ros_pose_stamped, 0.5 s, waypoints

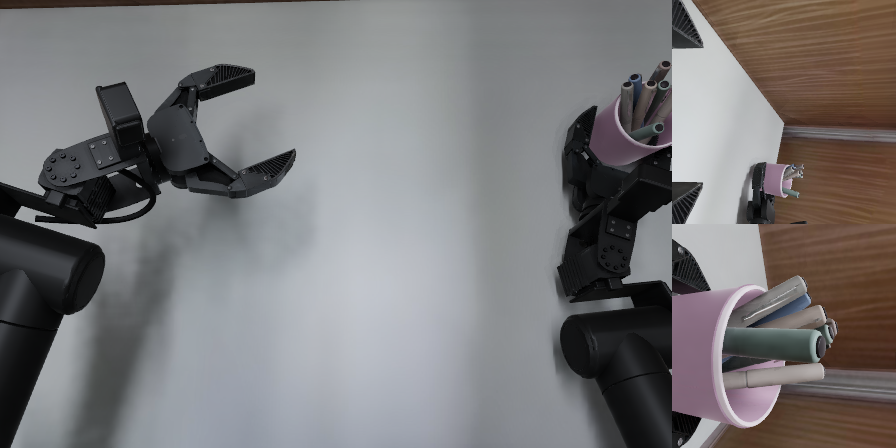R 578 -366 22, 91 -33 -25, -35 -94 -1, 86. L 538 101 171, 45 -85 -27, -89 -46 1, 108. Camera 305 6 719, 17 7 -98, 1 -100 -6
right_pose: {position: {x: 0.5784, y: -0.3661, z: 0.0216}, orientation: {x: 0.778, y: -0.141, z: 0.603, w: 0.105}}
right_gripper: {position: 0.0860}
left_pose: {position: {x: 0.5379, y: 0.1014, z: 0.1709}, orientation: {x: 0.682, y: -0.410, z: 0.517, w: 0.316}}
left_gripper: {position: 0.1080}

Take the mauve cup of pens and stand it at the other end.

right_pose: {position: {x: 0.5755, y: -0.3639, z: 0.0145}, orientation: {x: 0.782, y: -0.141, z: 0.597, w: 0.106}}
right_gripper: {position: 0.1080}
left_pose: {position: {x: 0.5385, y: 0.1015, z: 0.1715}, orientation: {x: 0.682, y: -0.410, z: 0.517, w: 0.315}}
left_gripper: {position: 0.1077}
